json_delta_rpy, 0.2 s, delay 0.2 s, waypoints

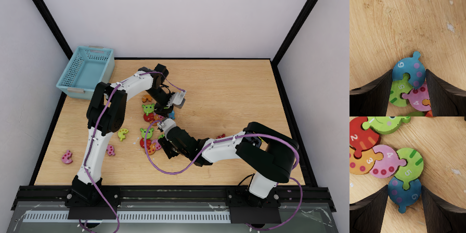R 218 21 21, 54 54 -65, 70 -72 -2, 50. L 380 18 27, -23 -58 -78, -92 39 -2, 50. Camera -119 -3 849, 50 0 -86, 0 -100 0

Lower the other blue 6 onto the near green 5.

{"right": {"position": {"x": 0.4, "y": 0.4, "z": -0.4}, "rotation": {"roll": 0.0, "pitch": -0.2, "yaw": 0.4}, "grip": 0.53}, "left": {"position": {"x": -0.3, "y": 1.3, "z": -5.8}, "rotation": {"roll": -0.3, "pitch": -0.1, "yaw": -0.1}, "grip": 0.54}}
